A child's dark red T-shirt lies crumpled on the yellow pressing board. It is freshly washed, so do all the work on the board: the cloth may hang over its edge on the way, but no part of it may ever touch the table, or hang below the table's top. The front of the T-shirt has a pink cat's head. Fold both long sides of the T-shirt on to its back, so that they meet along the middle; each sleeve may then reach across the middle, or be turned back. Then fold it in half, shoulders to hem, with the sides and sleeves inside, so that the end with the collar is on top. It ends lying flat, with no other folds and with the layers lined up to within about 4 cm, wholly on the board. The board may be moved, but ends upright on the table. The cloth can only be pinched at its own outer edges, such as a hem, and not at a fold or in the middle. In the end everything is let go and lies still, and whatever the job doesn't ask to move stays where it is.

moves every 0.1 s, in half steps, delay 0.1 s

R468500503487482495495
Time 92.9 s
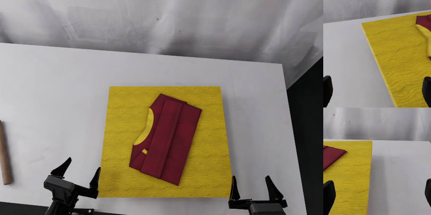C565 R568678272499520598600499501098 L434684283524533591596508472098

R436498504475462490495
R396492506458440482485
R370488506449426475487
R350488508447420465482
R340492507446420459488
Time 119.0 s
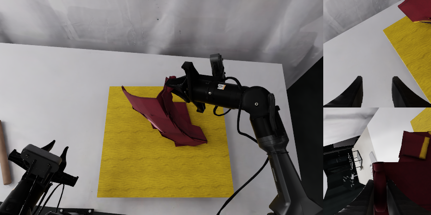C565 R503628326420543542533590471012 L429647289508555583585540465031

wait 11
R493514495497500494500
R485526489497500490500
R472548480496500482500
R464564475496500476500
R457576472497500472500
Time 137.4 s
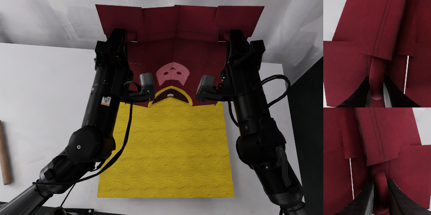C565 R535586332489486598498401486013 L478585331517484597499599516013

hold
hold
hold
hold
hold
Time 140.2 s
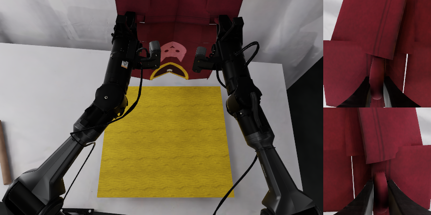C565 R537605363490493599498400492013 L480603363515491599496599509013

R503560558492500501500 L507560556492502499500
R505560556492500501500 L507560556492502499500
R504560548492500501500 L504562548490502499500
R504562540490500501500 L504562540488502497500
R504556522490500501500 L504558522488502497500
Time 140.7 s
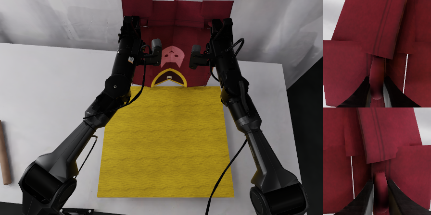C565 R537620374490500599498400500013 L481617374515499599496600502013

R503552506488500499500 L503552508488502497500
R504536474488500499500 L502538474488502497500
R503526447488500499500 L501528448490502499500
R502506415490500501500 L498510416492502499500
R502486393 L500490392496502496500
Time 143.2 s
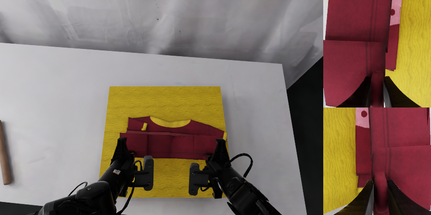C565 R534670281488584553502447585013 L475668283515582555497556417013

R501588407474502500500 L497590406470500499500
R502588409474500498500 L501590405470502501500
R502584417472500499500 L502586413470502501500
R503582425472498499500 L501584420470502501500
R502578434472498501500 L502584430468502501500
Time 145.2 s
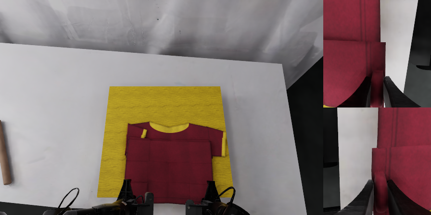C565 R534702251488598516502484599013 L474701253513598517497517402013

hold
hold
R499480516513500507500 L501480516509502491500
R499460532525500514500 L503462530516504480500
R499432554542500522500 L505432552527504469500
R501412572553502525500 L506412570535504463500
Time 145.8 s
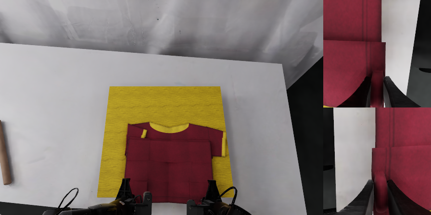C565 R534699253484596522503478597013 L474698255519596520497521402013

R502396584557504525500 L508398582543502462500
R500386590559506525500 L506390588547502464500
R499374595558508521500 L504384590549500467500
R497368597558508517500 L506376592549498469500
R499366595555510513500 L511370593550496475500
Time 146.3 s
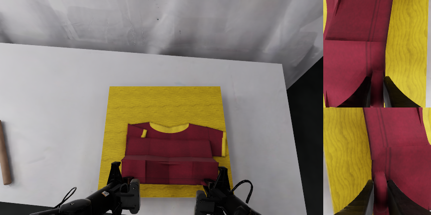C565 R534681270472579554510446584012 L474680271539580545504547412013

R501366594555510509500 L511366593552494479500
R503366592553510507500 L508364592553494485500
R503364592551510503500 L505364592553492487500
R501368592548510500500 L504364590551490491500
R500370590546508500500 L504368590550490495500
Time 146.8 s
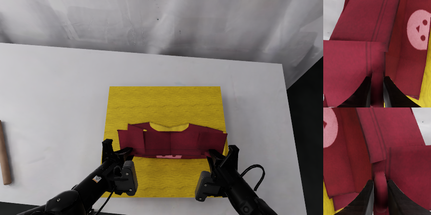C565 R534658288474555579517422560012 L476657289544557570513573432013

R502368590546508498500 L504368590550488499500
R504368588544508496500 L504370590549488504500
R502368588544508494500 L502370588549488506500
R504366586543508492500 L500366586549488506500
R504364584543506492500 L500366586549488510500
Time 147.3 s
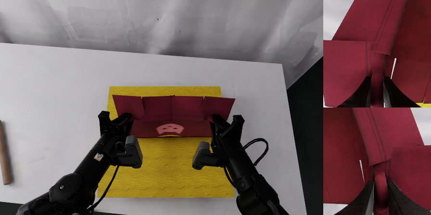C565 R534634309482530594515407533012 L477632310536531588515591462013

R504366582543506490500 L500366584547486512500
R504366582543506490500 L500368584547486514500
R505366580543506488500 L500368582547484514500
R505370576541504488500 L499372578545486514500
R506374570539504488500 L497376573543486514500
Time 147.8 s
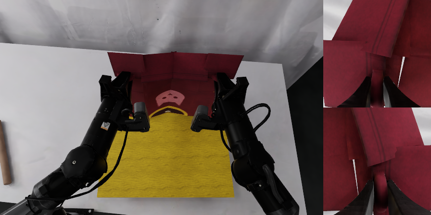C565 R534613326487509599508401510012 L478612326526509596508599489013

R505388558535504489500 L496388563539486512500
R505400550531504489500 L495400553535488511500
R505420536525504492500 L494420539529490507500
R506432526522502494500 L492432527523492506500
R507452509516502499500 L493450513516494501500
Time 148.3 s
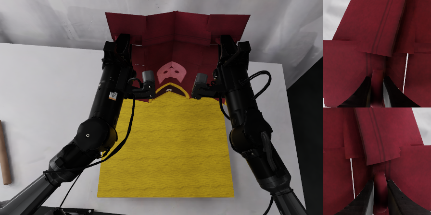C565 R534597339488491599499400491012 L479596339519490598499599510013

R506462499510500501500 L494464503510496499500
R505470493508500503500 L492472497508498497500
R507472493506502501500 L491474495508498497500
R507474493506502503500 L491476495506498497500
R507474493506502501500 L491476495506498495500
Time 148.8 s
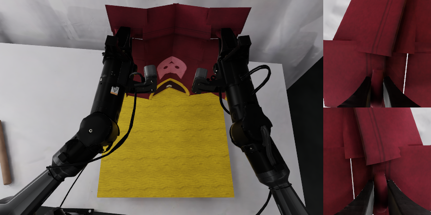C565 R534594341488488598498401487012 L479593341518487598497599514013

R507480493 L491480495506498495500
R508486495 L494486497
R506492495 L496492498
R504494496 L498494498
R504494496 L496496498
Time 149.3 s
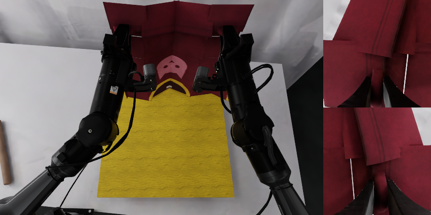C565 R534592341488486598499401486012 L479591340518484597498599516013

R502496496 L498498498
R502496496
R500496498
hold
hold
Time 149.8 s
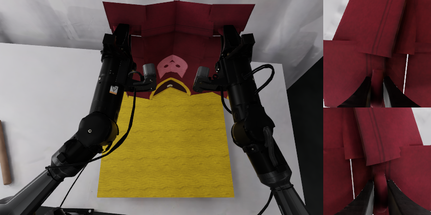C565 R534592340488485598499401485012 L479591340518484597499599516013

hold
hold
hold
hold
hold
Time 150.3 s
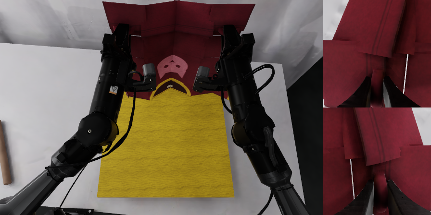C565 R534591340488485598498401485012 L479590340517484597499599516013

hold
hold
hold
hold
hold
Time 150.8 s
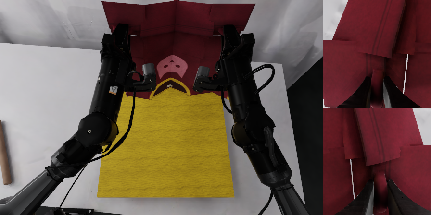C565 R534591340488485598499401485012 L478590340517484597499599516013

hold
hold
hold
hold
hold
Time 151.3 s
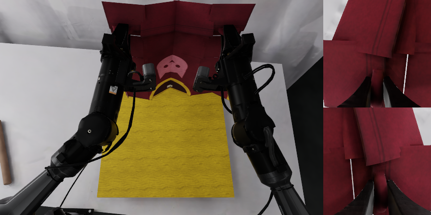C565 R534591340488485598499401485012 L478590340517484597499599516013

hold
hold
hold
hold
hold
hold
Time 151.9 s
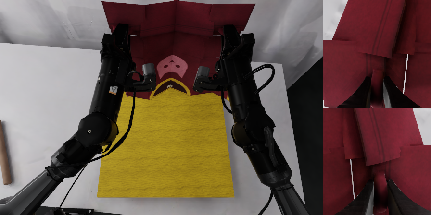C565 R534591340488485598499401485012 L478590340517484597499599516013

hold
hold
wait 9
R499512514498500500500 L499510514498500500500
R501522528 L499520530496500502500
R499544556494500501500 L501538556494500503500
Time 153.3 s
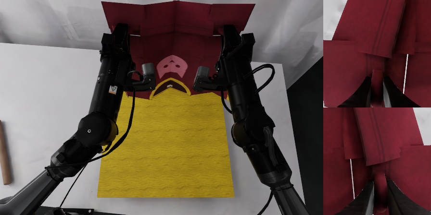C565 R534592341488485598499401485012 L478590341516484597499599516013

R501560578490502499500 L507554578490502503500
R499572593490500497500 L515564593488504501500
R497576597490500499500 L513564597488506501500
R498572591490498499500 L512562589490506499500
R500566582490498499500 L512560583490506499500
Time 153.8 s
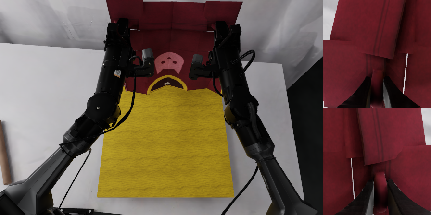C565 R534605357490492599499400492012 L476602357514492599497600509012

R501562574490498501500 L513558577490506499500
R502560570492498501500 L513556573492504499500
R504562564492500503500 L512558565490504499500
R505564558490500501500 L512560559490504497500
R504564540488500501500 L512562541488504499500
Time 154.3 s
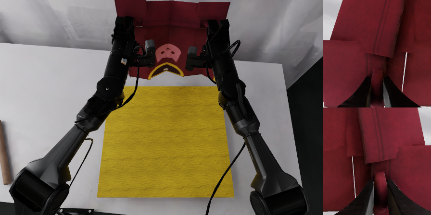C565 R534618372488499599499400498012 L477615372515499599497600502012

R504566524486500499500 L510566525486504497500
R504556498486500501500 L510556499486504497500
R504550480486500499500 L508550481486504497500
R503540447486500499500 L508538451488504497500
R501520422488500499500 L505520423490504497500
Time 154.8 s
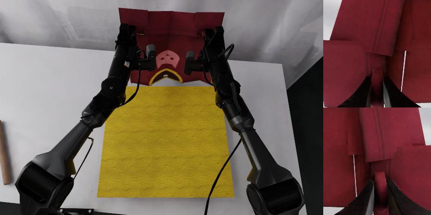C565 R534631374489508599499400508012 L477628374515508599496600492012

R501510400490500501500 L505510401491502495500
R498510390490500501500 L502508393494502497500
R498534390486502503500 L500530392490500497500
R500554392484502501500 L498550396486500497500
R502574395480502502500 L499570398482500498500
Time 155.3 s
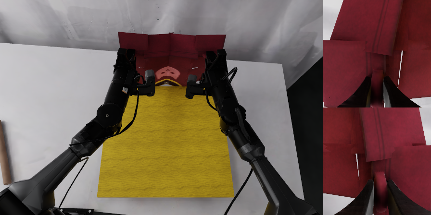C565 R534634353488516598499401516012 L477632353517514597497599486012

R503584397478502502500 L499580400480498496500
R503586397478504502500 L497586400477498494500
R502588395476504504500 L497586400475496494500
R502588395476504504500 L495586400474496496500
R505588397476502502500 L497588400474498496500
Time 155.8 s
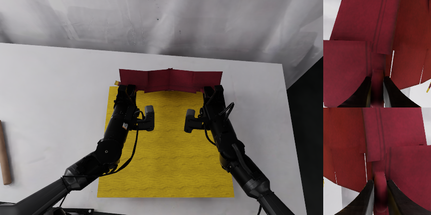C565 R533650331488531594500405531012 L476647332517528595498596472012

R505588397476502500500 L495590400472498499500
R504590395476500498500 L495590400472500501500
R504590395474500498500 L495590398468500499500
R504590395470502499500 L496590396466500497500
R506590393466502499500 L496590396464498497500
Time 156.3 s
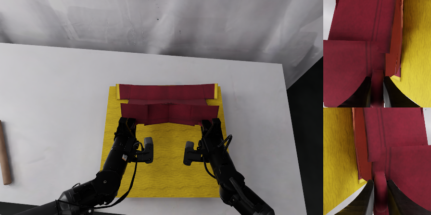C565 R533667310488546588502412547012 L476665311518545588498589455012

R506592391464502499500 L496590394462498498500
R506592391462500498500 L494590394460498502500
R506590391460500498500 L494588392458498504500
R508584391458498498500 L494584390456500504500
R508578389456498500500 L494578388456500502500
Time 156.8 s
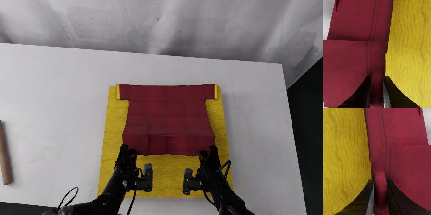C565 R532683288487566574503426567012 L475681289518566573498575433012

R508572387456498498500 L494572388454500502500
R505570385453500496500 L494568388452500502500
R508566391451500494500 L492564390450498505500
R508562393449498493500 L494560392448500507500
R509554405451498494500 L497552404450502507500
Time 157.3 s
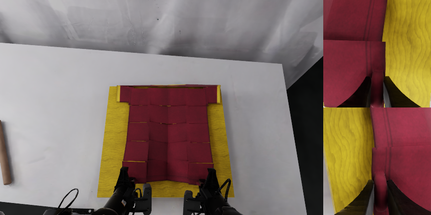C565 R532696264487588547504453588012 L473695266515587547499548412012

R508546417453498496500 L500546414452504504500
R508536437464498497500 L506536433462506502500
R508530453472498497500 L507528449472504501500
R510522473484498496500 L505520469484504501500
R513518485491500495500 L504514482490504501500
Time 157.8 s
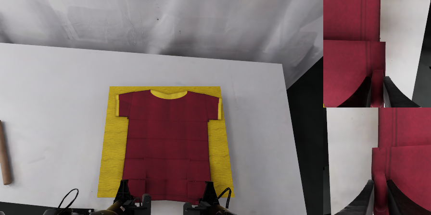C565 R531700253486595526503474597012 L473700255514595527498528404012

R513516493495500494500 L505512489494504501500
R514516495495500492500 L505510491
R514514495495500492500 L505510491
R514514495497500494500 L505510491
R512512495 L503508494
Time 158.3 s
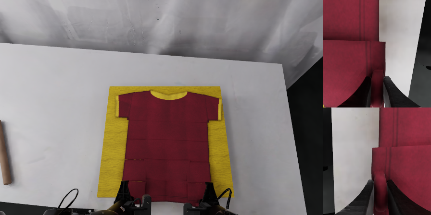C565 R532701252486596524502476597012 L473701254514596525498526403012

R508508497 L504506496
R502504500 L502504498
hold
hold
hold
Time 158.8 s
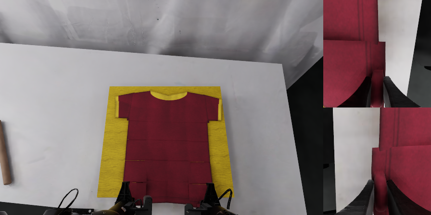C565 R533702251488596524502477597012 L473702253514596524497525403012

hold
R498500500500500500526 L500498500500500500525
R498498500500500500526 L500498500500500500525
R502482498500502502515 L498482498500498500514
R504464496 L494466497
R507444507501514506500 L491442509499486492500
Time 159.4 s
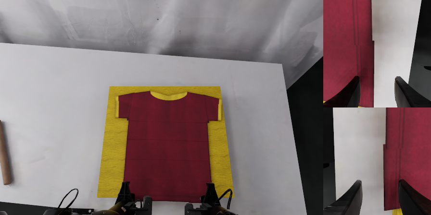C565 R533702251488597523502477597038 L473701253514596524497524403037

R508426519503526512500 L490424519499478486500
R511420553504550520495 L489420553498454476495
R514420583504570526495 L486420584499436470495
R520434611502584526492 L480434614499420470493
R526448626500588524495 L478446629499412470495
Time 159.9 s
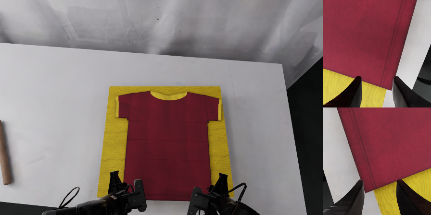C565 R536689261487595529533477591032 L471689263518594527526522406031

R533472638498586520500 L473466639498410476500
R536486645496584518500 L473482645496412480500
R538498649498578518500 L472496651497418484500
R538502651500572520500 L470502651497424484500
R540504653504566522500 L470504653500430482500
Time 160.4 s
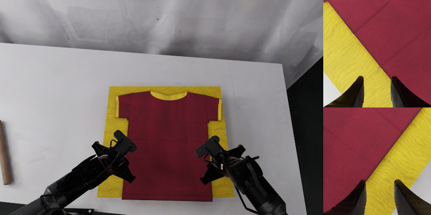C565 R544687288496595530582486556029 L463686291510594534578514439028

R540504655506562522500 L470504655502434482500
R540502653508556521500 L470504655504440480500
R540502653512552521500 L470504653506446479500
R537500639514544521500 L471502641510454479500
R534500629516540519500 L474500631510460481500
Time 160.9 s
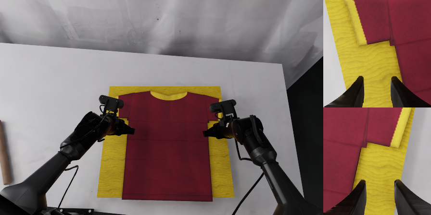C565 R553691318497594533598497518029 L456690322504593536597504478028

R526496606516530517500 L480496606511468485500
R520492587513524513500 L486494586511476487500
R511488553511514509500 L495490553509486491500
R503486530509508505500 L499488530507492493500
R497484516506504503500 L503486516506496495500
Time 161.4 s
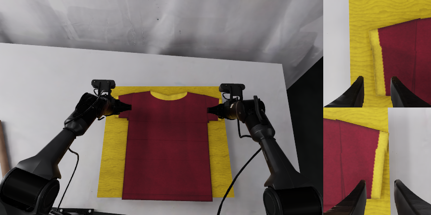C565 R558693335496592538600504499029 L452692339504592540600498495028

R497484514506502501500 L503486512504496496500
R497484512506502501500 L503486510504496498500
R497484510 L503486510
R497488508 L501488506
R499490506 L500492502
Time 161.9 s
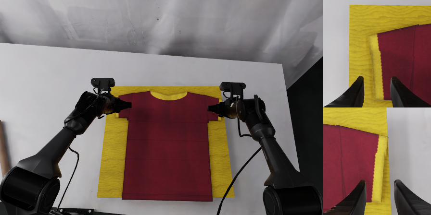C565 R558693336496592539600505498029 L452691340505591541600496497028

R498492504 L500496500
R498496502
hold
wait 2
R498512502494504501500 L500514502494498501500
R496526504488508501500 L500528504488496499500
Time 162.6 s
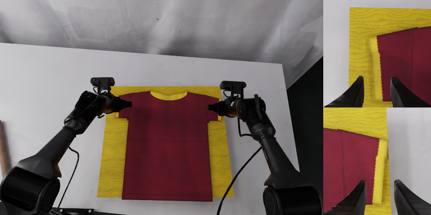C565 R558692337496591541600506497029 L453691341505591542600496498028

R495550507478516502500 L501550510480490500500
R492570505470520501500 L501568510474488500500
R494568503476514498500 L501564508478490500500
R498556500484506497500 L501554506486494499500
R502540500492502497500 L500538504494496499500
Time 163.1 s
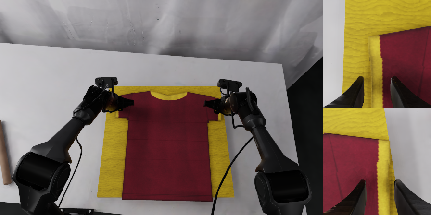C565 R557700340498595531599507486029 L453700343502595532600497503028

R502528502 L502526504
R502518502 L503516506
R502518500 L502514504
R502518500496498496495 L502512504500498498495
R502518500496498496495 L502514504498498498495
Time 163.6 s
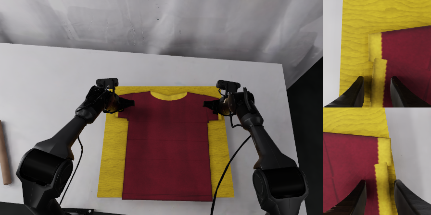C565 R557703340498596530599506485028 L453702344502595530600497504027

R504518498496498496492 L500514502498498498492
R504518496496498496492 L500514502498500498492
R503518494496498498492 L500512500498500498492
R501518494496500500492 L500512500498500500492
R499516494496500500492 L502512498498500500493
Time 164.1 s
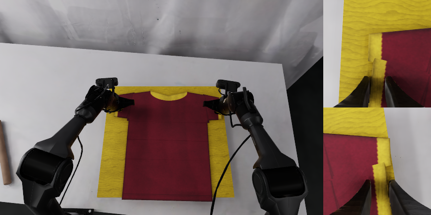C565 R557703341499595530599505486017 L453702344502595530600496505015

R497516494496500500494 L502510498498502500494
R495516494496500500495 L502510500498502500495
R495514494496500500495 L502510498498502500495
R495514494496500500495 L502508498500500500506
R495514494496500500506 L502508498
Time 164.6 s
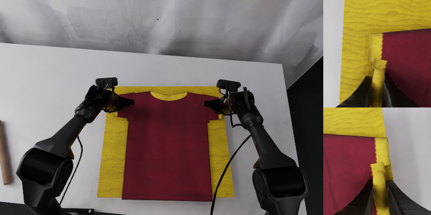C565 R558703341500595530599505485013 L453702344502595530600496505014

R495514494 L502510498
R495514494 L500508498
R495514494 L500508498
R495514494 L500508496
R495514494 L500508496
R491490493 L500508496
R487466493 L500508496
R471424495496500502500 L500508496
R459386494499498506500 L500508496
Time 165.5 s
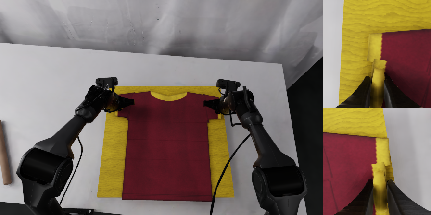C565 R557702341500596528599505485013 L453702345502595531600496505014

R442354499509500513500 L500508496
R428344499518500518500 L500508496
R407350499524500524500 L499508494
R395360498527500528500 L499508494
R383380497523500534500 L499508494
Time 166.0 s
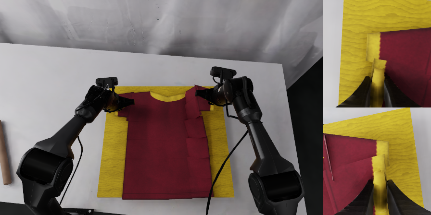C565 R544682342492594532598513486012 L453702345502595531600496505013

R373394496518500539500 L499508494
R369430494507500537500 L499508494
R367462494499500534500 L499508494
R383516493488498523500 L499508494
R399552491483498514500 L499508494
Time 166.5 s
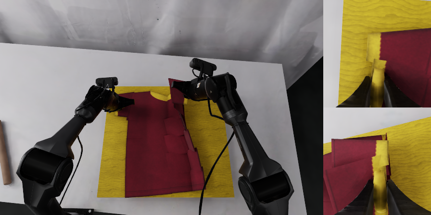C565 R518673343473589537593534487012 L453702345503595532600496505013

R447574493485498491500 L499508494
R487584495492500475500 L499508494
R530570499499500466500 L499508492
R556558501505500463500 L497508492
R551532503506500473500 L497508492
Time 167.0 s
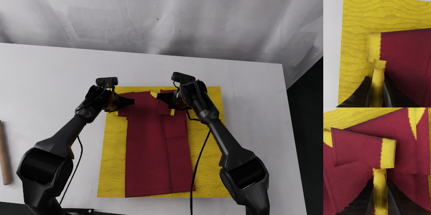C565 R511695341483595525597521485012 L453702345503595532600496505013

R539514504508500481500 L499508492
R521492506507500491515 L499508492
R511482505506502497515 L497508492
R508464495504502500509 L503482492
R507450489 L507454491
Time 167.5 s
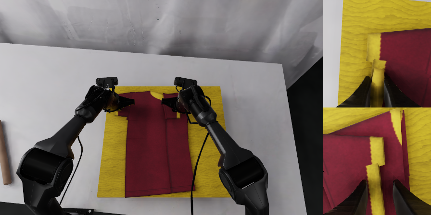C565 R517701341494596527598510486026 L453702345503595532600496505013

R535430491 L519410490
R564412492 L531364493
R609406504506500501500 L546334498510502495500
R648410512508500503500 L552320497521502492500
R666424513508500503500 L566326494529502487500
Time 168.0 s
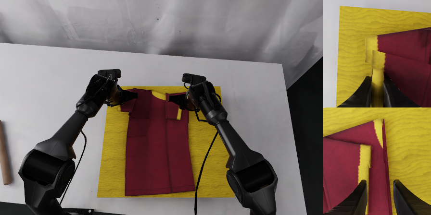C565 R527693341494596527598510486027 L458688345502596529600496504012

R669434508508500503500 L576332493535502483500
R623444503506498501500 L592354492534504481500
R578452499506498501500 L604368492532504481500
R533460493506498501500 L602400491525502484500
R509460493506498503500 L594428491519502486500
